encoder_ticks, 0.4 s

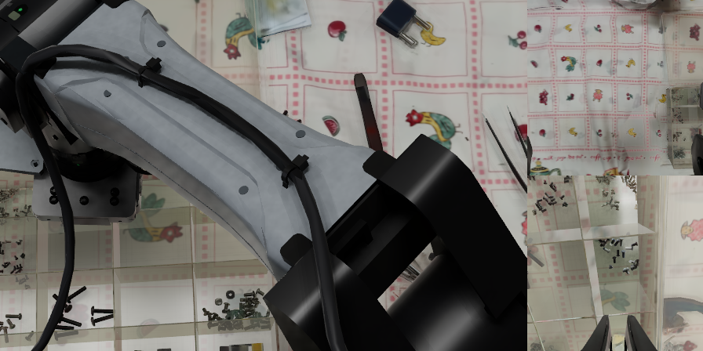R joints 44 118 96 -65 0 -43, 292 56 72, 4 4 -100, 100 -5 4, 12. L joints 13 78 97 -84 5 12, 276 278 294, 45 1 -89, 0 -100 -2, 98. Camera 15 -52 825, 34 -1 -94, -4 -100 0
2551,3393,3146,1308,2046,1562,12,2199,2931,3156,1096,2107,2185,98

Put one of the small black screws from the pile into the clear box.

2482,3266,3013,1315,2049,1664,13,2199,2931,3156,1096,2107,2185,98
